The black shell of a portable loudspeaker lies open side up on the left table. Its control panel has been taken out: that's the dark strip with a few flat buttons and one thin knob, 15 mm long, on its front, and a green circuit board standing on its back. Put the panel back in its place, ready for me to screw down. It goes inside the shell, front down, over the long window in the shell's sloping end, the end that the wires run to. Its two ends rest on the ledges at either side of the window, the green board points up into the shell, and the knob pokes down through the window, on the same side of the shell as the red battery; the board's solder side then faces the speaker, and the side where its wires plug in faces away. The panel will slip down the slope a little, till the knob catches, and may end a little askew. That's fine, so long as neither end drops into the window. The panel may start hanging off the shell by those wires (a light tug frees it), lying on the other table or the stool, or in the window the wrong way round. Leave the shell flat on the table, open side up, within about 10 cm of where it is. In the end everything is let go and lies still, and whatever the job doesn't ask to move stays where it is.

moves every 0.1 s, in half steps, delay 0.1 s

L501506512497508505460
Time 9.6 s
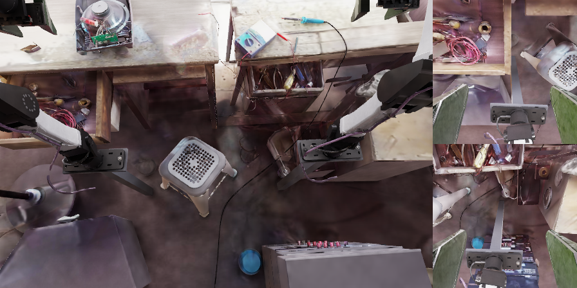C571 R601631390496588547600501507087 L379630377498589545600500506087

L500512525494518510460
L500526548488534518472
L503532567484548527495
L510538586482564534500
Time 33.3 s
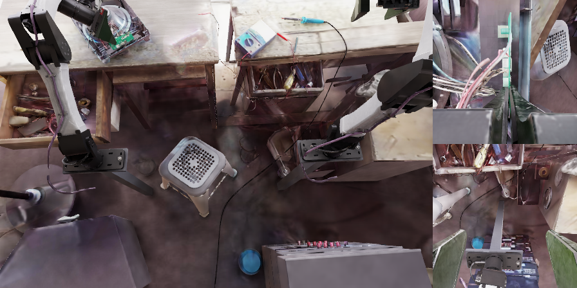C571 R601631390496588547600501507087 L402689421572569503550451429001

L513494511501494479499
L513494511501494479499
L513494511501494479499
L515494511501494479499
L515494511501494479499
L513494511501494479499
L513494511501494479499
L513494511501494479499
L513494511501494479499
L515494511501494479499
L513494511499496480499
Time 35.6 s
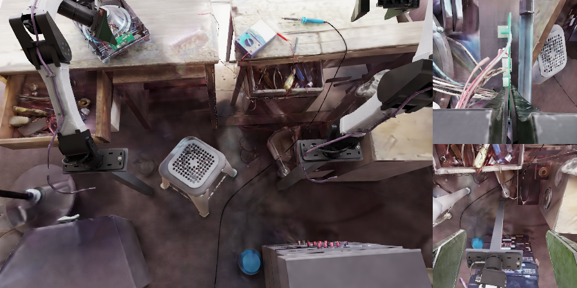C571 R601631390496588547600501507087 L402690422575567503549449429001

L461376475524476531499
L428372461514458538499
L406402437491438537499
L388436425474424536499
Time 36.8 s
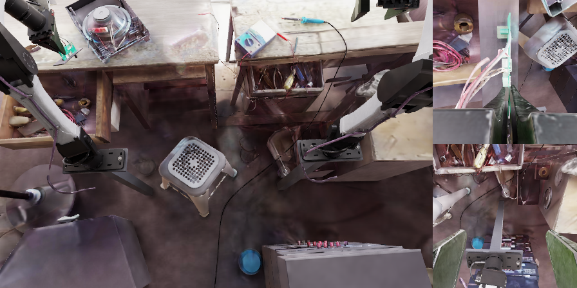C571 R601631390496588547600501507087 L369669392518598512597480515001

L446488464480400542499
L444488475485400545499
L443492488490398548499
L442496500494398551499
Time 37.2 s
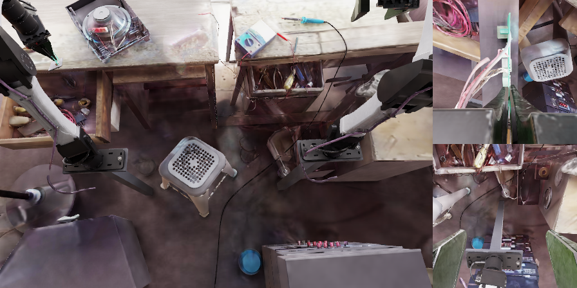C571 R601631390496588547600501507087 L362669387496600502582502557001

L441504519502398555499
L439510536505402559499
L438518557512404563499
L442522573519408565499
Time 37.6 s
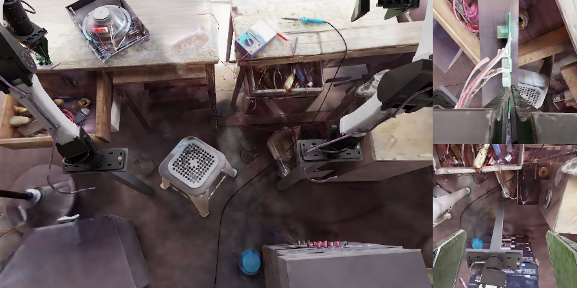C571 R601631390496588547600501507087 L354671388474596492544520587001

L449524585528412569499
L450526595535416574499
L455530608546422575499
L460532619553426577499
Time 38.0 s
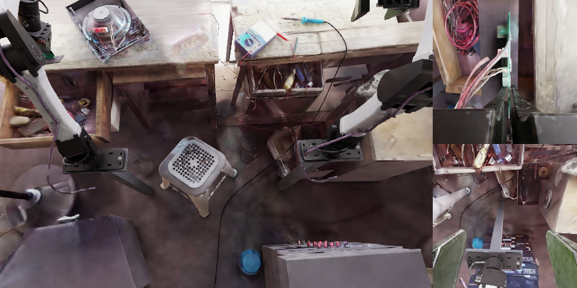C571 R601631390496588547600501507087 L348678400452586483501520598001

L467544616551438570499
L472554610549448564499
L478554576535462547499
L482550550523474533499
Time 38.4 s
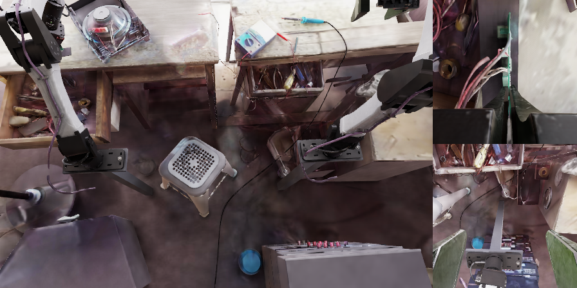C571 R601631390496588547600501507087 L346689414435573480471500596001

L484532533516484523499
L486520526511490518499
L489506523510494514499
L493498520510498514499
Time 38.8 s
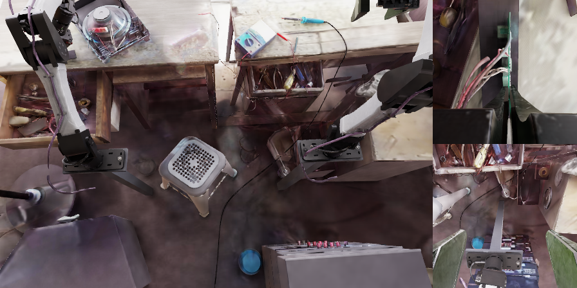C571 R601631390496588547600501507087 L344696417432569477463494593001

L495494514507500513499
L495492514505500511499
L495492512505500511499
L497492511505500511499
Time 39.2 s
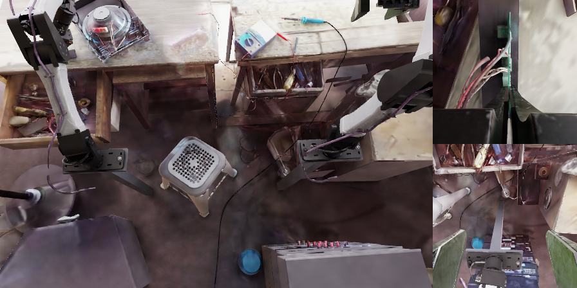C571 R601631390496588547600501507087 L344697418431569477462492592001

L497494511505500511499
L497494511505500511499
L497492511505500511499
L497492511505500511499
L497492511505500511499
L497492511505500511499
L497494511505500511499
L499494511504502509499
L501496510503502505499
L500498508
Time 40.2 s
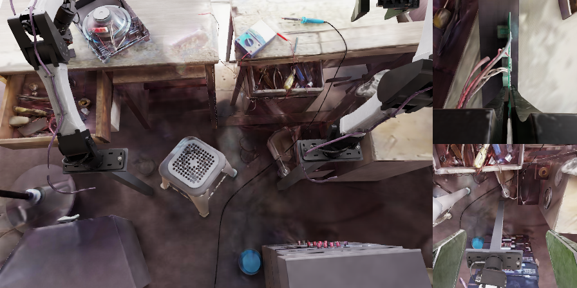C571 R601631390496588547600501507087 L344696419429567478462490592001

L500498506
L500498506
L500498506
L500498506
L500498506
L500498506
L499500504
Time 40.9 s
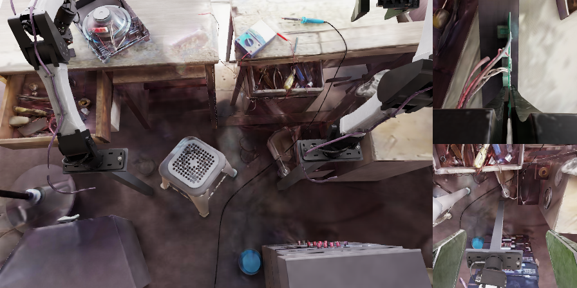C571 R601631390496588547600501507087 L343696419429567478462490592001

L501500504
hold
hold
hold
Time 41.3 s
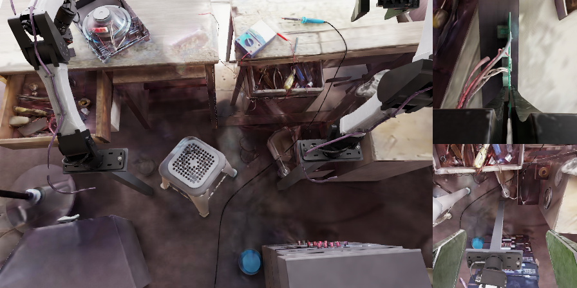C571 R601631390496588547600501507087 L343696419429567479462489592001

L500506502
L500512502
L500516500
L501518498
L501514498
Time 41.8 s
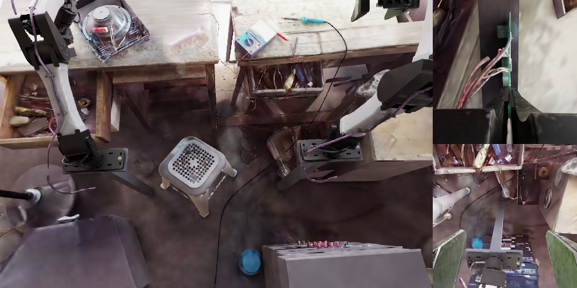C571 R601631390496588547600501507087 L343697420428566480463488592001

L501512498
L501512498498500500525
L501512496498500500525
L501512496498500500519
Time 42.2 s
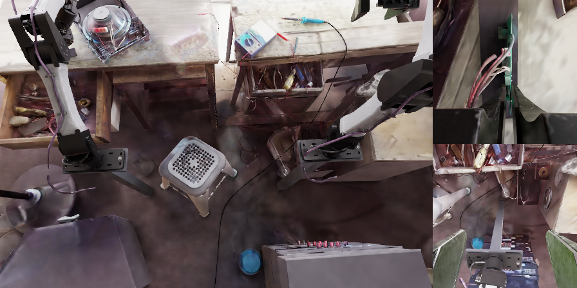C571 R601631390496588547600501507087 L343697420428566480463488592015

L503512495
L503508497
L503508497
L503508497
L503488495502500500500
L505468495504502501500
L512438482500510494508
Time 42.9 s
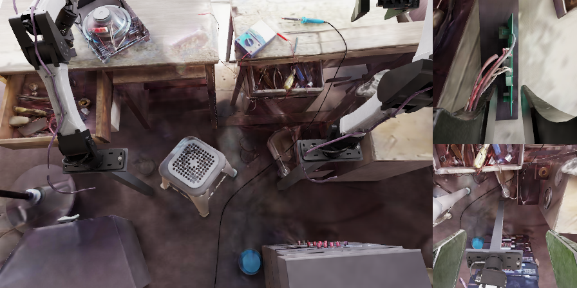C571 R601631390496588547600501507087 L343698420427565479463488592025

L516400473497520488508
L522384457482536470508
L526390442467550453500
L530418422451566438506
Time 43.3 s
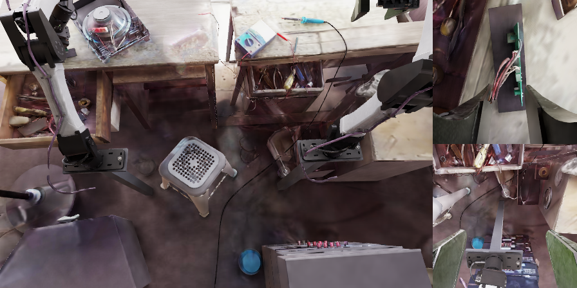C571 R601631390496588547600501507087 L345688417429568484472494596034

L531444401439574429500
L530454398438584425506
L533450403443590424500
L537446410454598425500
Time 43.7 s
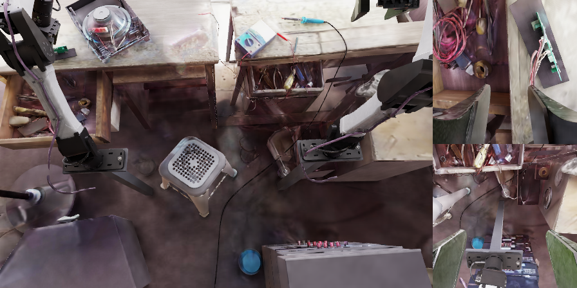C571 R601631390496588547600501507087 L347680406445582485507522597041

L537444418462602425500
L533448428471608427500
L527452437479610427500
L522460449489614431500
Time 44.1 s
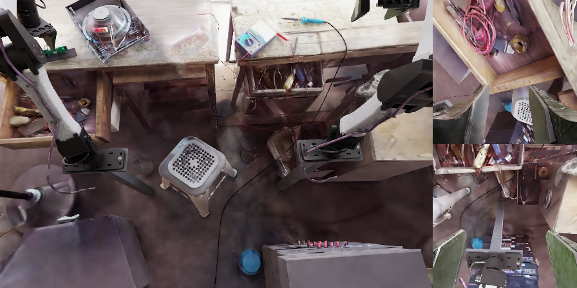C571 R601631390496588547600501507087 L350674397467593488556530577042

L520462456497616433500
L515468471508616436500
L514472480517618438500
L509478494527618444500
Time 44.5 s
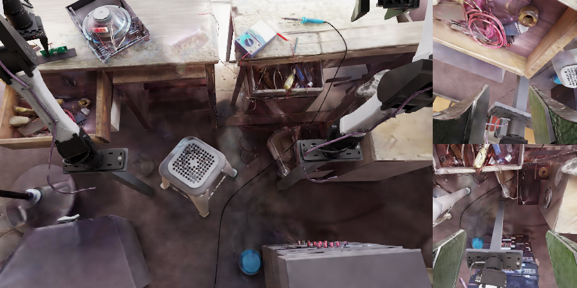C571 R601631390496588547600501507087 L349672392489599494593512536042

L507482504534618448500
L503488520546618453500
L502490532553616458500
L497496546563614463500
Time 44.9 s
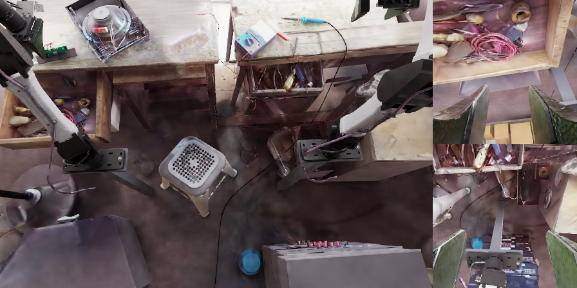C571 R601631390496588547600501507087 L346673392511599503598490483042

L492500560570612468500
L488508573578608474500
L485514580581604479500
L484520584579594484500
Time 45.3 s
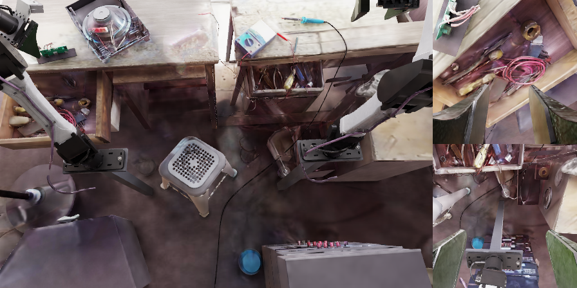C571 R601631390496588547600501507087 L342674397528594519575491435042

L486522582575584487500
L484522583567568489500
L479516582564554490500
L480508575551536491500
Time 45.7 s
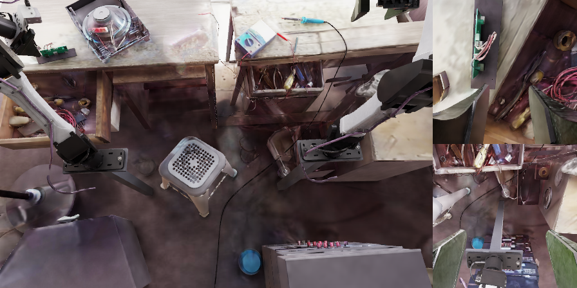C571 R601631390496588547600501507087 L338680406541587529545508411042

L483504564539524492500
L493494545529514491500
L500486533524508490500
L505484521520504489500
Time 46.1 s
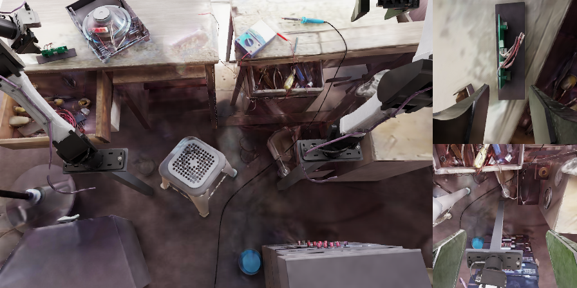C571 R601631390496588547600501507087 L335684412544583533534519408042

L505482519517502487500
L504484517517502487500
L504484517517500487500
L506484517515500488500
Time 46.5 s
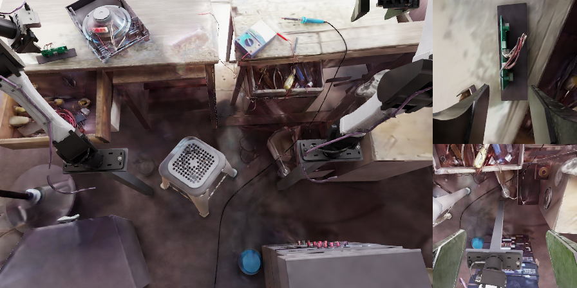C571 R601631390496588547600501507087 L335683413544583534532520408042

L506486515515500488500
L504486516515500488500
L504486516515500488500
L506486515515500488500
L506486515515500488500
L506486515515500488500
L506486515515500488500
L506486515515500488500
L505486513514500488500
L505488511512500489500
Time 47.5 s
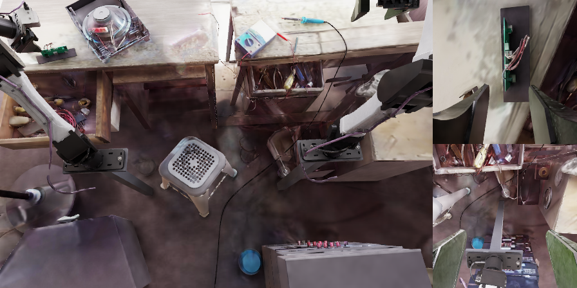C571 R601631390496588547600501507087 L335683413546581536533522408042

L504492509508500492500
L506494509507500494500
L506494509505500495500
L506494507505500495500
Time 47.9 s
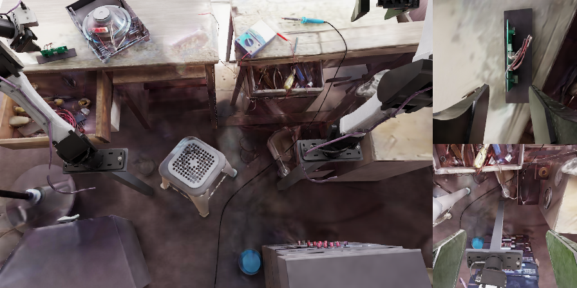C571 R601631390496588547600501507087 L335682414547580538533524409042

L506494507505500495500
L506496507503500495500
L506496507
L505496505
L507510511497498497500
L508524516493496496500
L512546522486496495500
L512562524483494496500
L518562522485496498500
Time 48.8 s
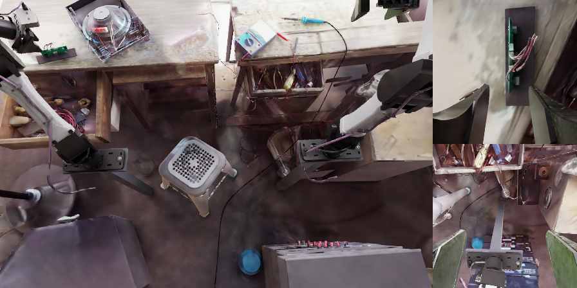C571 R601631390496588547600501507087 L334686415548580536535521409042

L519552520490496501500
L515536517494496501500
L513534511496496499500
L512524507
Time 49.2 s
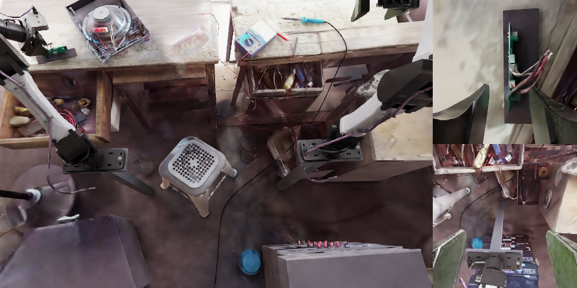C571 R601631390496588547600501507087 L336693417547581534536518408042

L514520505
L515516502495498497500
L517514502495500497500
L516512500493500498500
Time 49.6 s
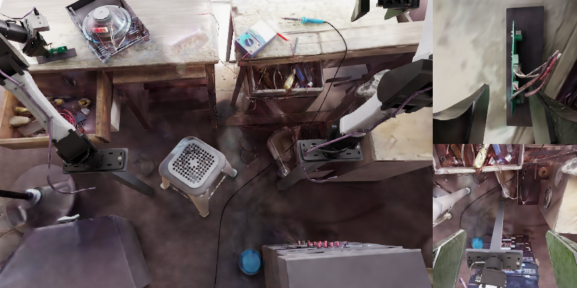C571 R601631390496588547600501507087 L335694418546581535536518409042

L516512500493500498500
L516512500493500498500
L518510499495500495500
L519510501495500495500
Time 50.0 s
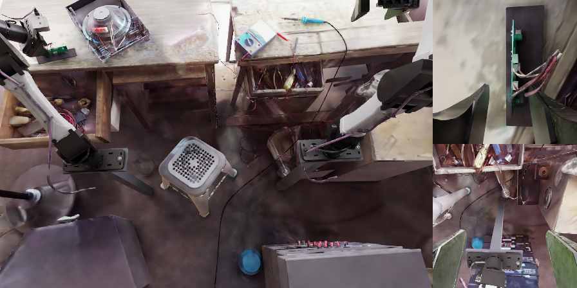C571 R601631390496588547600501507087 L335694418546582535536518409042

L519510501495500495500
L519510501495500495500
L519510501495500495500
L519510501495500495500
L516510500495500495500
L512510499495500497500
L507506496
L503502495
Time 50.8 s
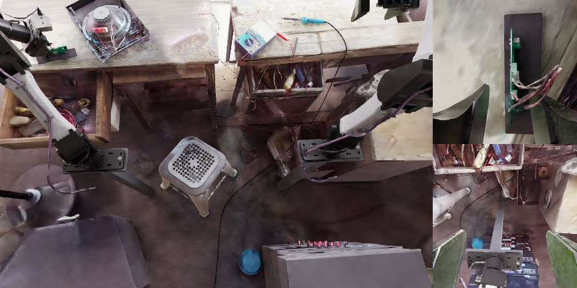C571 R601631390496588547600501507087 L337695419547582533536517408042

L503502495
L503502495
L503502495
L503502495
L503502495
L503502495
L503502495
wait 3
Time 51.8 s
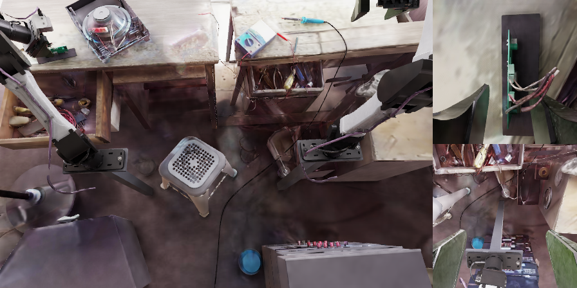C571 R601631390496588547600501507087 L337696418547582533536516408042

hold
L502498500
L504500501
L504500501500500500460
L503496503502500501460
L499492504502500501476
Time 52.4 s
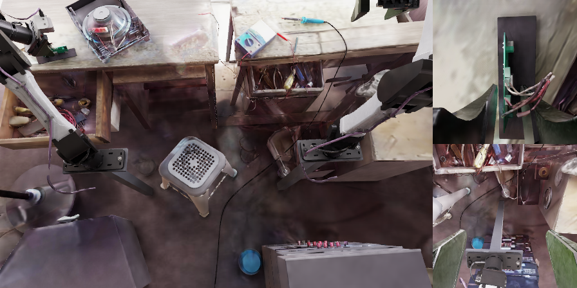C571 R601631390496588547600501507087 L338697418548582532537514408016

L495494505503500503493
L495494505503500503494
L495492505503500503494
L500478498
L502462491
L516430475502498501494
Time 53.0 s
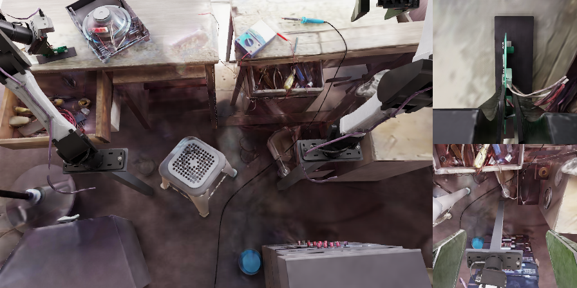C571 R601631390496588547600501507087 L339697418548582531537514408007

L529400460
L557372442501496496494
L580354434502492493494
L610366429498490486494
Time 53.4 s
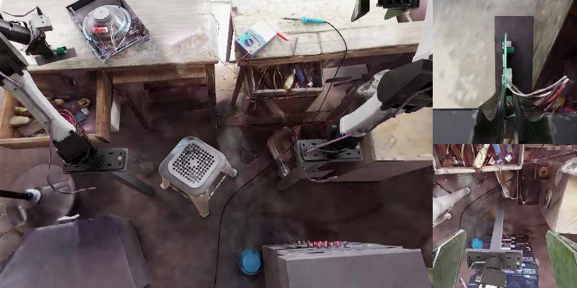C571 R601631390496588547600501507087 L344689411550582529538510408007

L629388432495486479494
L646410448488482470494
L652422463484478463494
L653430500479476460494
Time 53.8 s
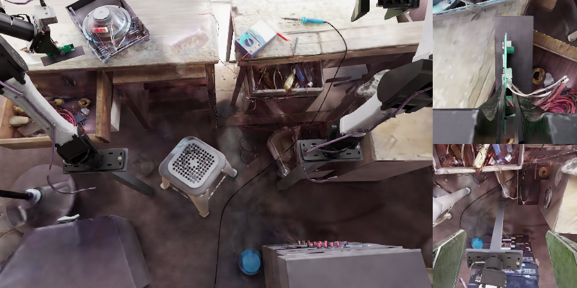C571 R601631390496588547600501507087 L363676400555580526543500410007

L652432531475472457494
L641442569473474457494
L628448597473474459494
L608476607472476464494
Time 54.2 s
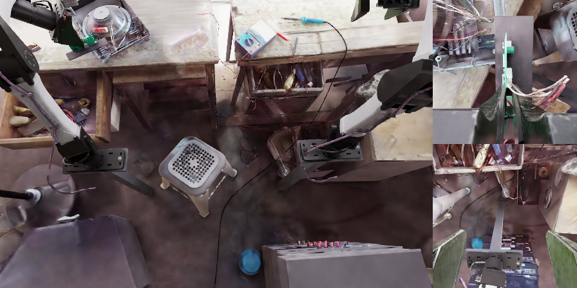C571 R601631390496588547600501507087 L386669406565573521549481415007

L594498596471480466494
L579502575474484471494
L567498561481486476494
L554490542487490481494
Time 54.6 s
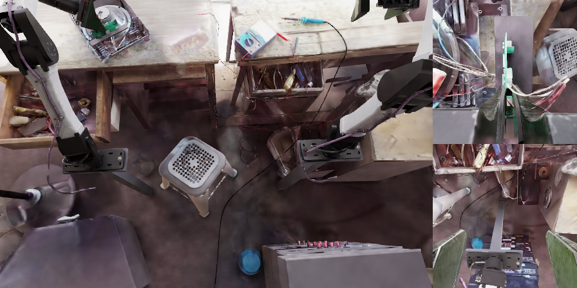C571 R601631390496588547600501507087 L400673421571568516551464422007

L543486532490492484494
L528482522497494486494
L518482512499496488494
L512482505501498489494
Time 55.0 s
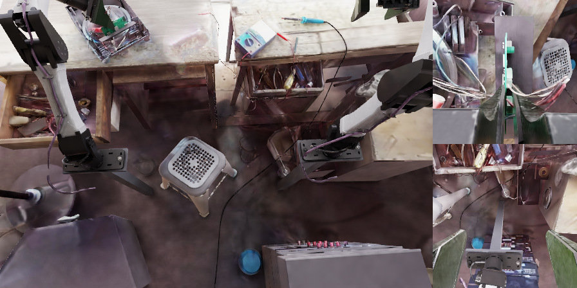C571 R601631390496588547600501507087 L406674426573566515553458426007

L510482506501498489494
L510482506504500491494
L508482506504500491494
L508482506504500491494
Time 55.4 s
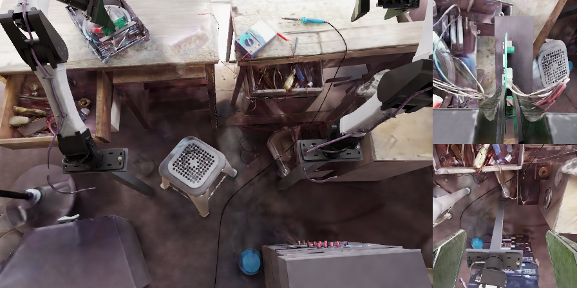C571 R601631390496588547600501507087 L406674425574566514553457427007

L508482506504500491494
L508482508504500491494
L508482508504500491494
L508482508504500491494
L508482508506500490494
L508482508506500490494
L507482511506500490494
L506484509506500492494
L506484509506500492494
L506484509506500492494
L506484509506500492494
L506484509506500492494
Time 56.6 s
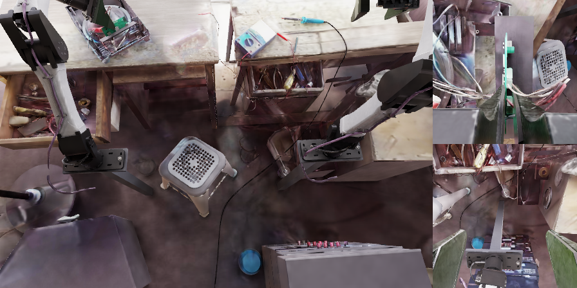C571 R601631390496588547600501507087 L406674425574566514553456427007

L506484509504500493494
L504486509505500495494
L500490508
L500494506
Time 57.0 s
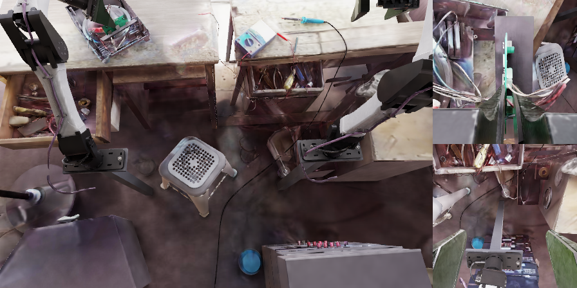C571 R601631390496588547600501507087 L407672426576564515552456427007

L499496504
L499496504
L499498504
L497498505
L491514506
L486530510
L476560512500500502494
L470588514
L469598514
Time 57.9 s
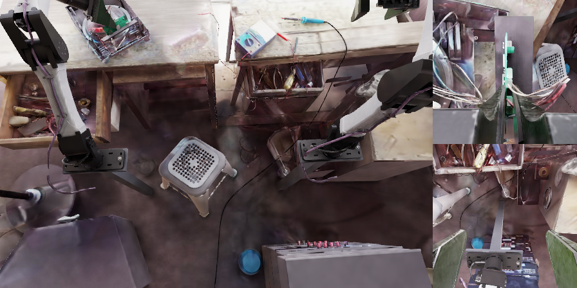C571 R601631390496588547600501507087 L407675426576563514551455427007

L469594516
L473572515507502504494
L479556516510502506494
L483544513509502504494
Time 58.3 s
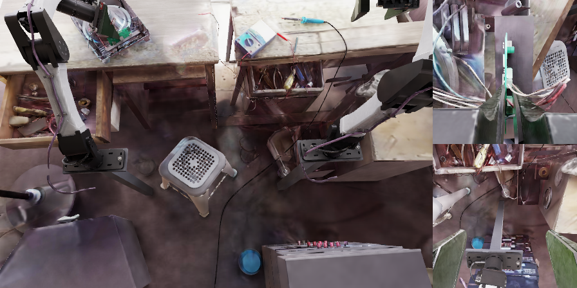C571 R601631390496588547600501507087 L405687426576563512551452428007

L484542508507502504494
L484530508507502504494
L484524508505500505494
L483520506505500503494
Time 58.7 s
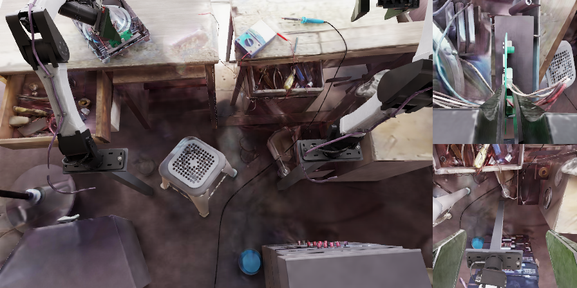C571 R601631390496588547600501507087 L405690427576563513551454427007

L484520504
L484518502
L484516502
L484516502
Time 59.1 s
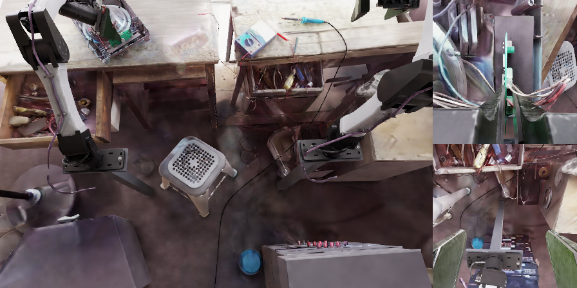C571 R601631390496588547600501507087 L405691427576563514551455427007

L484516502
L484516502
L484516502
L484516502
L484516502
L484516502
L486516502
L490514501
L494510500
L496506501
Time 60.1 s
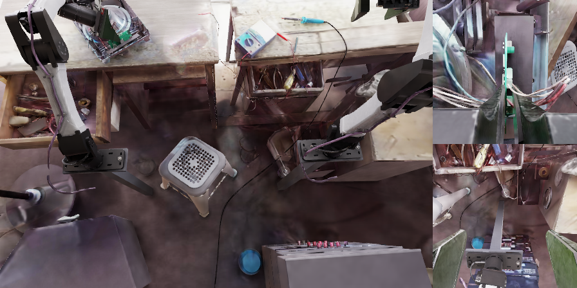C571 R601631390496588547600501507087 L404692428576563514551455427007

L498504500
L498504499
L498504499
L498504499
L498504500
L498504499
L498504500
L498504500
L495504497
L493502496
L493502496
L493502496
L495502497499500502514
L497502497499502502514
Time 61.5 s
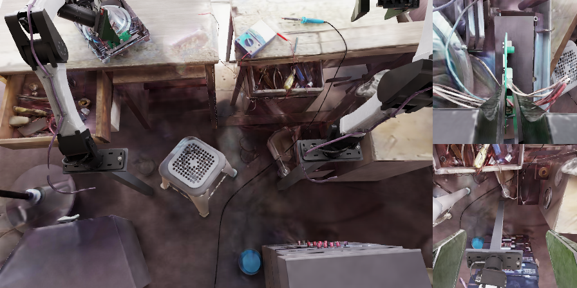C571 R601631390496588547600501507087 L403692428576563515551456426008

L497502497499500502512
L497500497
L497500497
L497500497
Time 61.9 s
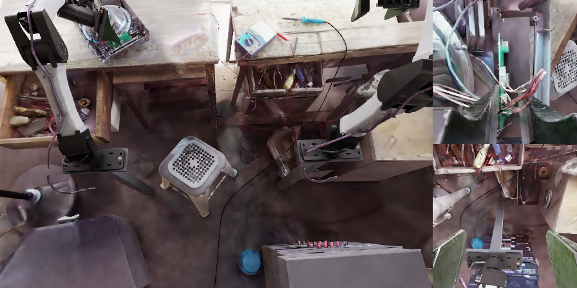C571 R601631390496588547600501507087 L403692428576563515551456426020

L494490500
L493478504
L490458509
L486438512501500504500
L491424498504500507500
L499418480504500509500
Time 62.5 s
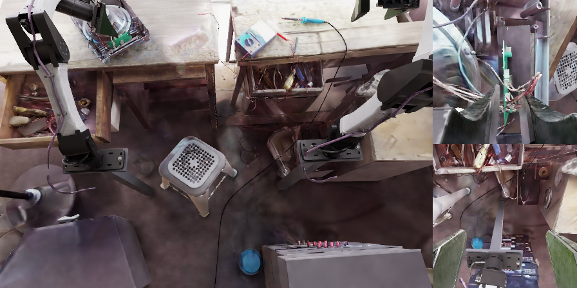C571 R601631390496588547600501507087 L402687431576563517551458425020

L505426470503500512500
L508416473509500512500
L507420480509500512500
L505436486508500508500
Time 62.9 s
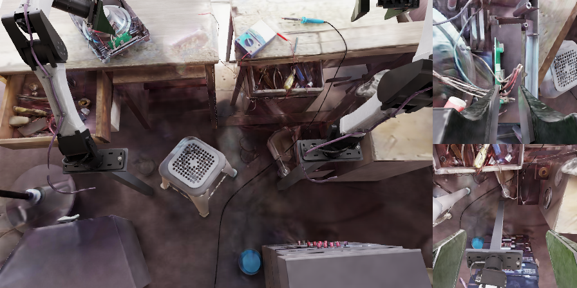C571 R601631390496588547600501507087 L401682429574565517552460425020

L506454490506500507500
L506464490501500506500
L506464490501500506500
L506464490503500505500
L506464490503500505500
L506464490503500505500
L506464490503500505500
L506464490503500505500
L506464492503500505500
